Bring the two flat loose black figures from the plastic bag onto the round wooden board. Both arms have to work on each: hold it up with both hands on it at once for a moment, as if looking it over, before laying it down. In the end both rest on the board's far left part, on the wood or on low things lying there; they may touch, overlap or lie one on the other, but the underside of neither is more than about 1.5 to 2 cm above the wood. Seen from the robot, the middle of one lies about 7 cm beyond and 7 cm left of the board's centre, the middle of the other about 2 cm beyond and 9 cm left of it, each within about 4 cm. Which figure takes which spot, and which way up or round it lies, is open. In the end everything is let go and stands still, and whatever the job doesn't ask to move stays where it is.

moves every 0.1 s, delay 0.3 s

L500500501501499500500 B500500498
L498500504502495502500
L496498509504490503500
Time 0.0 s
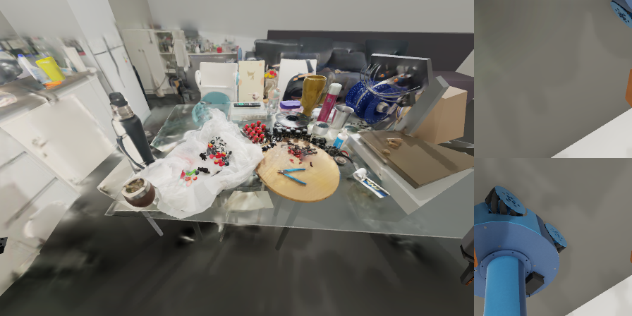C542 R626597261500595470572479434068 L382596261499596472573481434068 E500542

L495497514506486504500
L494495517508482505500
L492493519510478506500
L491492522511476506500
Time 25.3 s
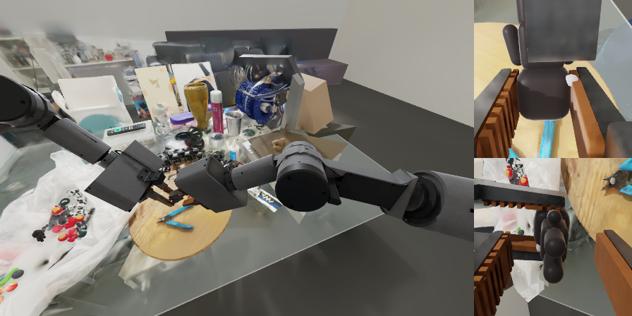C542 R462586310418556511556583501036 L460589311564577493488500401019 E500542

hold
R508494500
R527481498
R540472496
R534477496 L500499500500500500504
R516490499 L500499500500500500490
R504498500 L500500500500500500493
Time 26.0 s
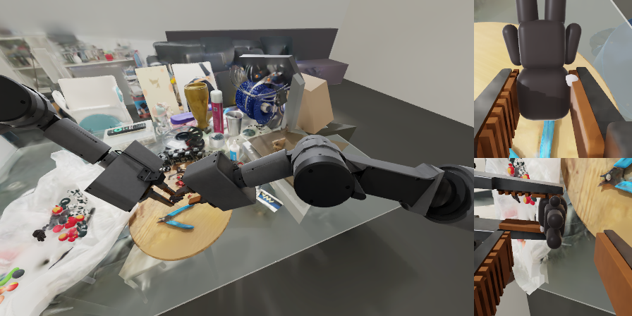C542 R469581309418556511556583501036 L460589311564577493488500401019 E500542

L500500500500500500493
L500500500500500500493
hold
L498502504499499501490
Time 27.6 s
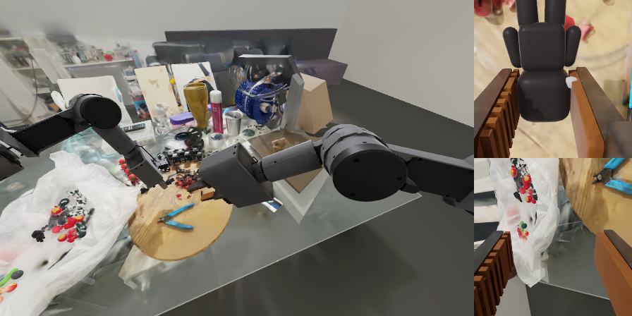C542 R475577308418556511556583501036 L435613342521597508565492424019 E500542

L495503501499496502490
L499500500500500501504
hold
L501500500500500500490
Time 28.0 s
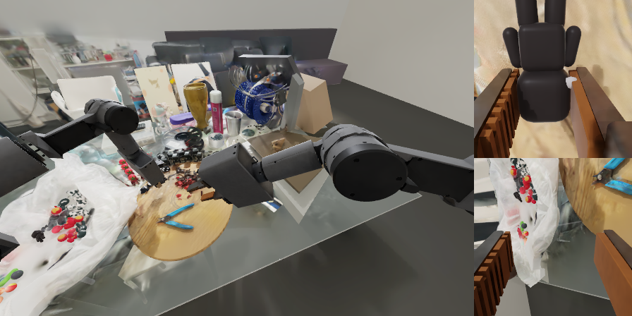C542 R475577308418556511556583501036 L427617346507599509580500441019 E500542

hold
L500500500500500500504
hold
L500503501501500499490
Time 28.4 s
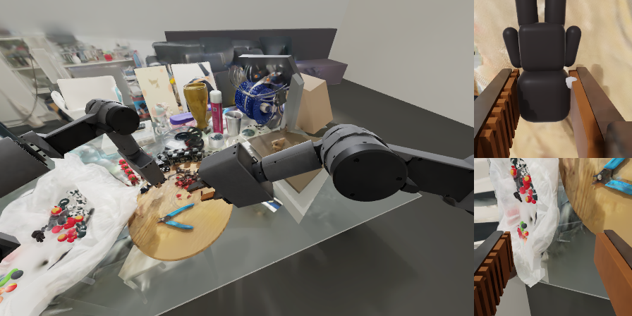C542 R475577308418556511556583501036 L427617346506599509580500441019 E500542

L501506501
L501507501502499499504
L501507501502500498500
L499509501501500499490
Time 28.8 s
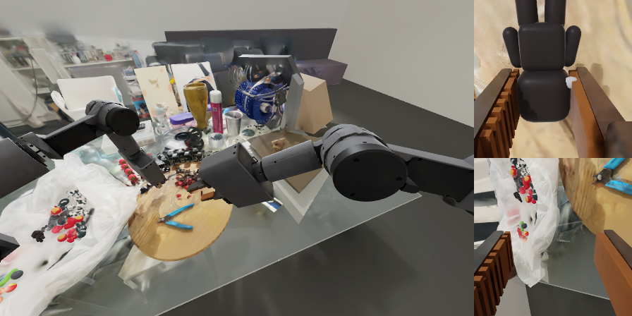C542 R478576306418556511556583500036 L430617344507599510580500440019 E500542

L499511500
L500510500
L500509500
L500507500
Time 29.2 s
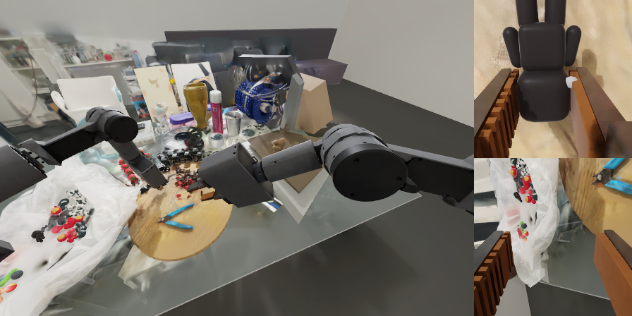C542 R478576306418556511556583500036 L430620344509599512580500440019 E500542

L500505500
L500503500
L500503500
hold
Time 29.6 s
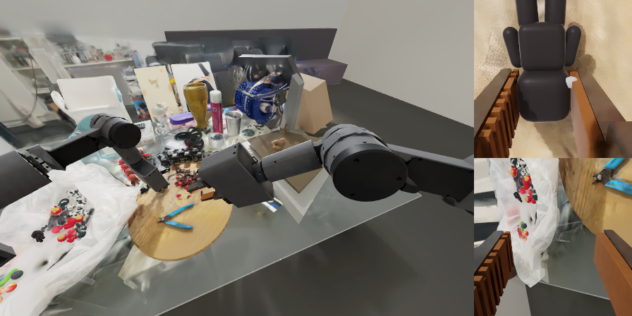C542 R478576306418556511556583500036 L430624344509599512580500441019 E500542

hold
L500500500500500500514
L500500500500500500512
hold
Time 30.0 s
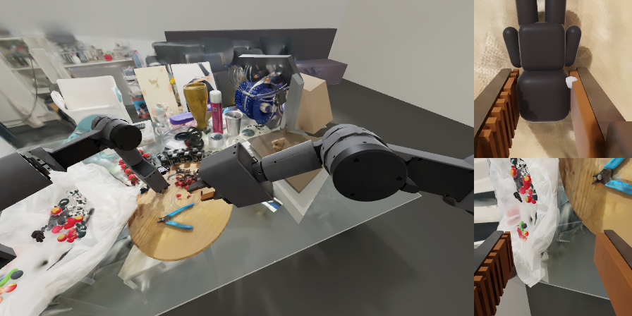C542 R478576306418556511556583500036 L430625344509599511580500441019 E500542

hold
hold
hold
L500495500
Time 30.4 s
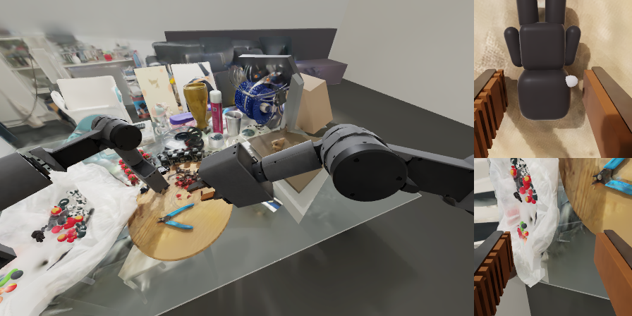C542 R478576306418556511556583500036 L430625344508599511580500441031 E500542

L500490500
L500488500
L500487500
L500486500501508501500
L500486500502516502500
L500492500501510501500
L500492500501510501500
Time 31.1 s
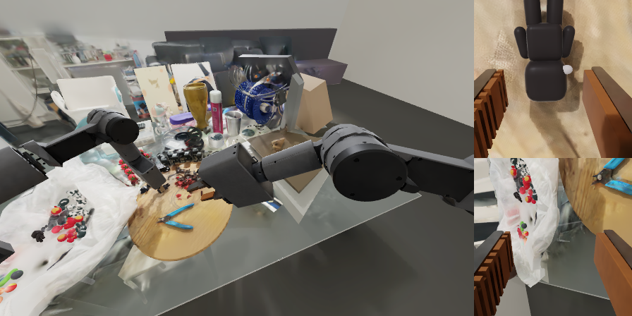C542 R478576306418556511556583500036 L430620344508599512579501438031 E500542

L500488500501517502500
L500491500501510501500
L500491500501510501500
L500488500501517502500
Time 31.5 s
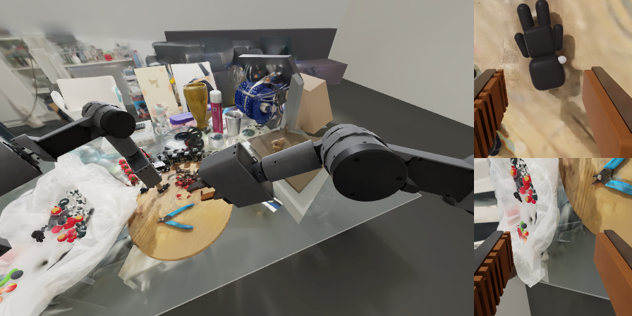C542 R478576306418556511556583500036 L430616344508599512565504424031 E500542

L500492500501510501500
L501492500501510501500
L500487500501516502500
L500491500501510501500
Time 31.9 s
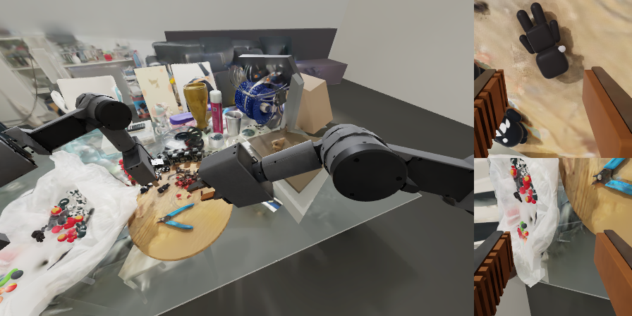C542 R478576306418556511556583500036 L430611344509599512549506413031 E500542

L500492500501510501500
L500488500501516502500
L500491500501510501500
L501497500
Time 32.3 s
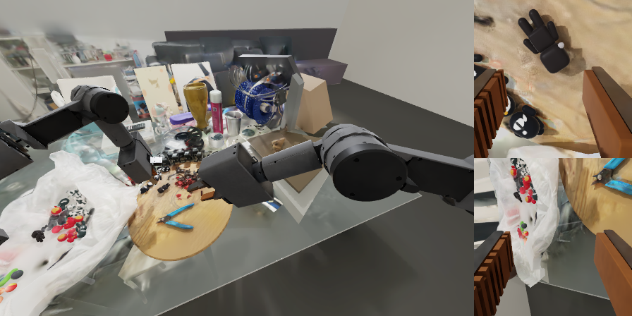C542 R478576306418556511556583500036 L430608344509599512532508406031 E500542

hold
hold
hold
L497500500
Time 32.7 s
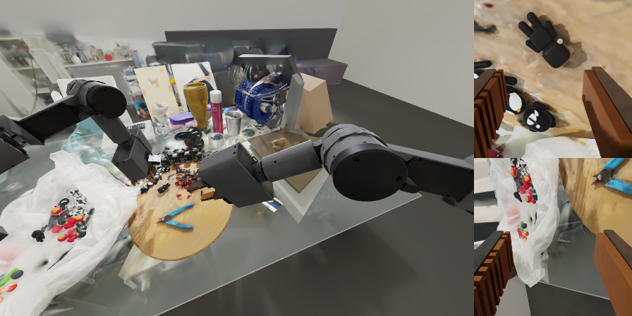C542 R475577308418556511556583501036 L427606346509599511521509403031 E500542

L489501500500502500500
L478501500500504500500
L468501499501506499500
L459501497501508498500
L451502495501508498500
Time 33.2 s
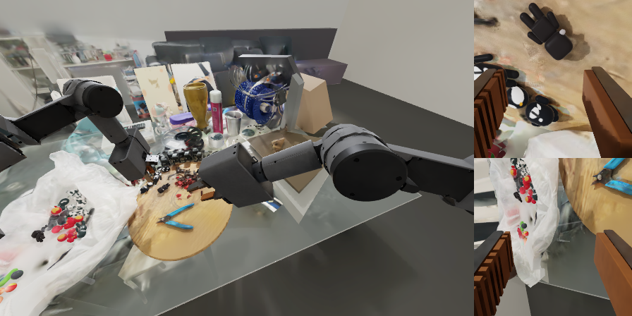C542 R478576306418556511556583500036 L427605344509599511519510402031 E500542

L445503491501509499500
L441504486502511499500
L439504482503511498500
L439505478503511498500
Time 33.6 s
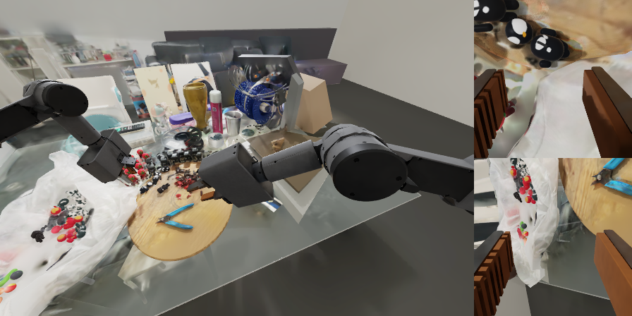C542 R478576306418556511556583500036 L409605343513599512506511401031 E500542

L440506473503511498500
L442506469504511498500
L446506466504511498500
L451506464504511498500
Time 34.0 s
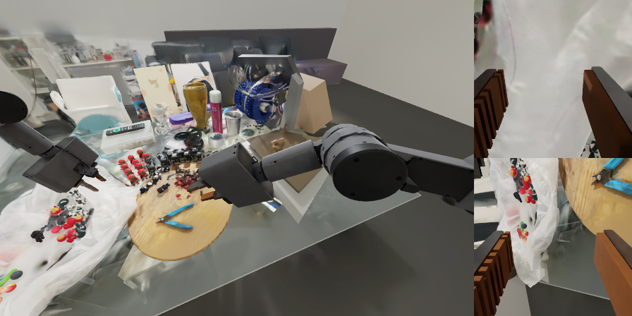C542 R478576306418556511556583500036 L384608335517598513488515402031 E500542

L456506464505510499500
L462505465505509499500
L469505467504508499500
L475505471504506500500
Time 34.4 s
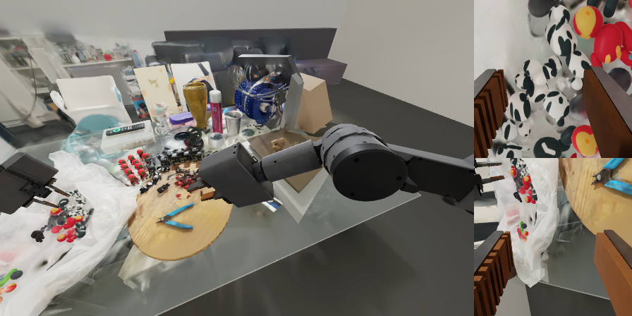C542 R478576306418556511556583500036 L362610321522596516470522407031 E500542

L481504476503505500500
L486502482502504500500
L492501490
L497501496
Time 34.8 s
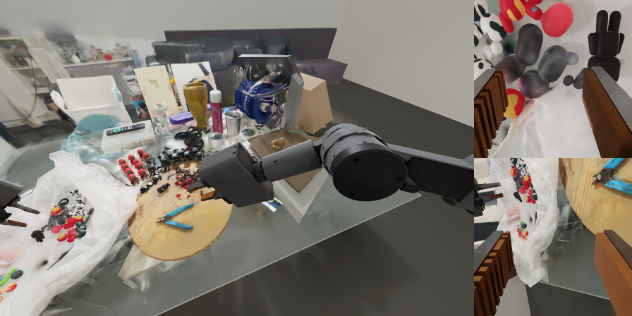C542 R478576306418556511556583501036 L350612308525595519460528413031 E500542

hold
hold
hold
hold
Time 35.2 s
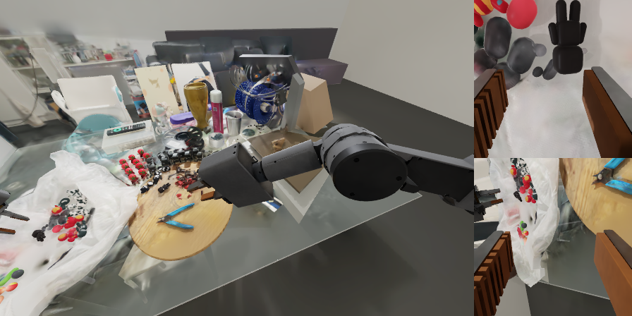C542 R475577308418556511556583501036 L344614306525595520458529414031 E500542

L501504500501501500500
L501508501
L501509501
L501510501501501499500
L501510501
L502509501
L501511500
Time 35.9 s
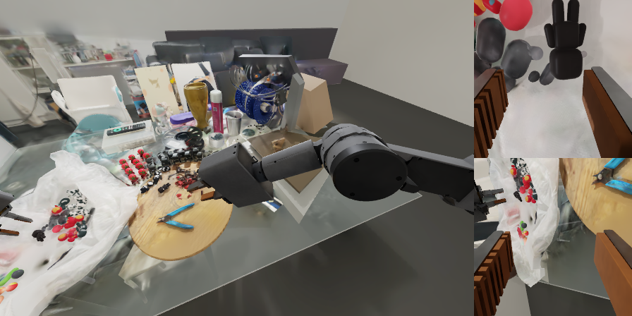C542 R475577308418556511556583501036 L345617306526594520457530415031 E500542

L500513500
L500512500
L500511500
L500509500
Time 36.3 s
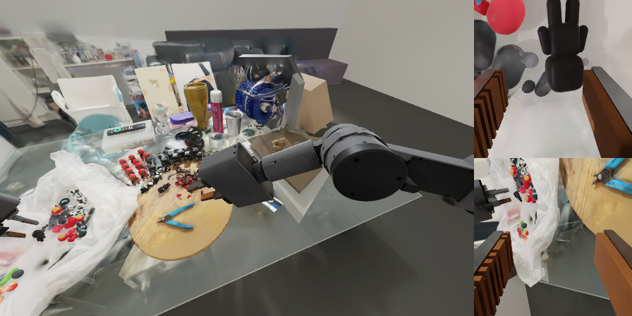C542 R475577308418556511556583501036 L345622306527594521457531415031 E500542

L500508500
L500507500
L500505500
L500504500
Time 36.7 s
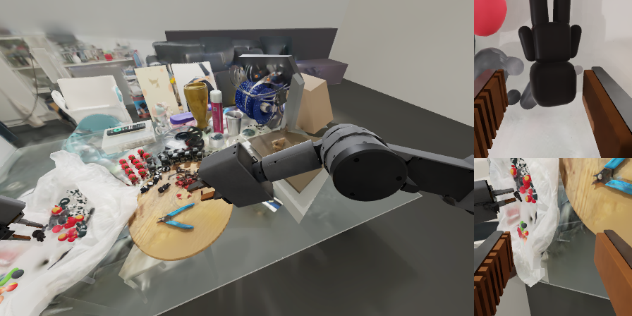C542 R475577308418556511556583501036 L345626306527594521457531415031 E500542

L500503500
hold
hold
L501500500501500500481
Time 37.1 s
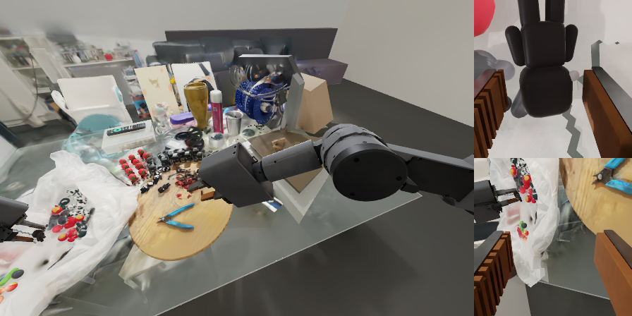C542 R475577308418556511556583501036 L345628306527594521457531415031 E500542

L500500501501500500481
L500500500500500500491
L500500500500500500491
L500500500500500500491
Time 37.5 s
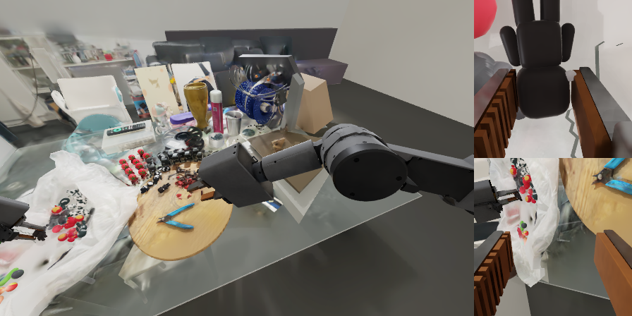C542 R475577308418556511556583501036 L345628306527594521457531415022 E500542

L500496500
L500493500
L500490500
L500487500
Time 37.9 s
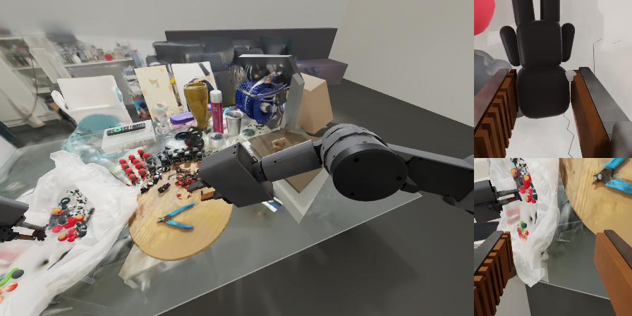C542 R475577308418556511556583501036 L345628306527594521457531415021 E500542

L500487500
L500487500
L500487500498493499490
L500486501496486497490
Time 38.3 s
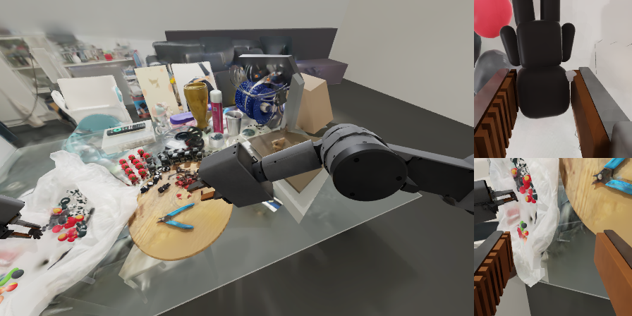C542 R475577308418556511556583501036 L345624306527594521457531415021 E500542

L500486501496485496490
L500486500496485497490
L500487500496485497490
L500487500496485497490
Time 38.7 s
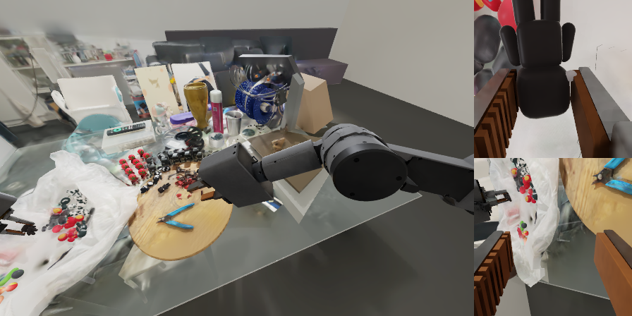C542 R475577308418556511556583501036 L345618306527594521470529409021 E500542

L500492500498491498490
L500498500
hold
hold
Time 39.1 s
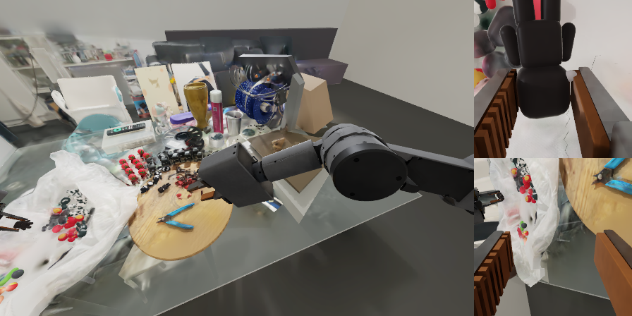C542 R475577308418556511556583501036 L345613306526594521491524403021 E500542

L507498505500500499490
L527493517501501496490
L555487530501502493490
L581481538500502490490
L602477537499503488490
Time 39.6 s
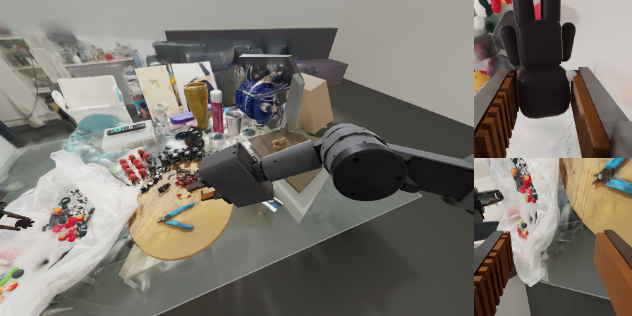C542 R475577308418556511556583501036 L348612307528594521493524403021 E500542

L618474529497505486490
L627473515494506486490
L628473500491506487490
L622475485489506489490
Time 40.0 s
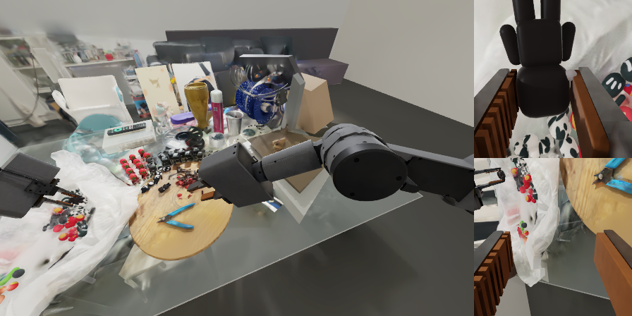C542 R475577308418556511556583501036 L384604322543588519495524403021 E500542

L609479474488505491490
L588484470488505493490
L564489473491504495490
L538494482495502498490
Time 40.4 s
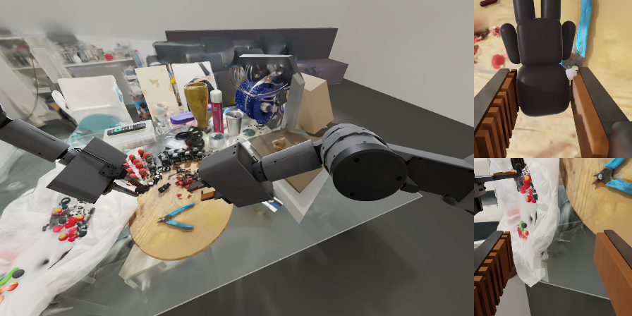C542 R475577308418556511556583501036 L436593320559581504492511401021 E500542

L514498493
L503499499
L500500499
hold
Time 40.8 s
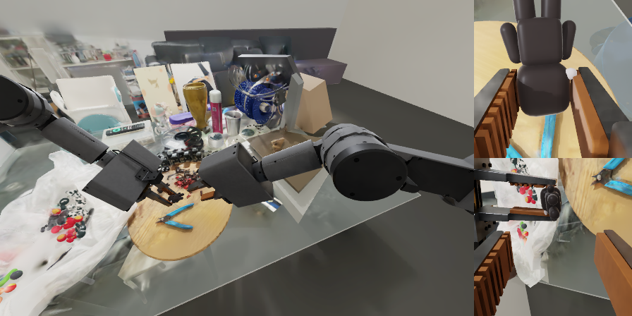C542 R478576306418556511556583500036 L461588309564577492488500401021 E500542

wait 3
R492505502502498500500
R475517505507494501500
R462526504510492502500
R468523500507493502500
R485511498503497501500
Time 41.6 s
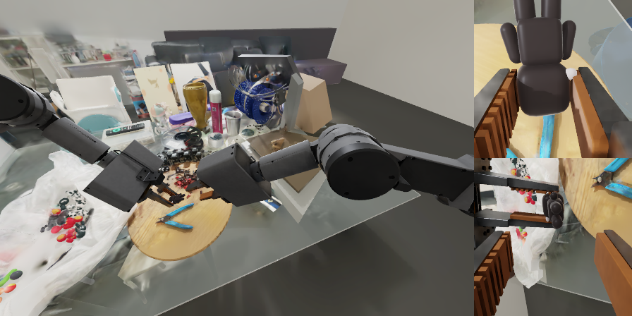C542 R475577307418555511556583505036 L462587309563577492487500401021 E500542

R497503499
hold
hold
hold
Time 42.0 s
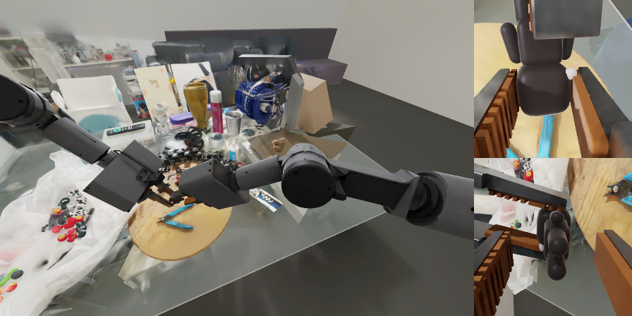C542 R463586310416553510554583516036 L459589311563577492488500401021 E500542

hold
R500500500499500500475
R500500500500500500475
R499499500500500500491
R500500501500500500494
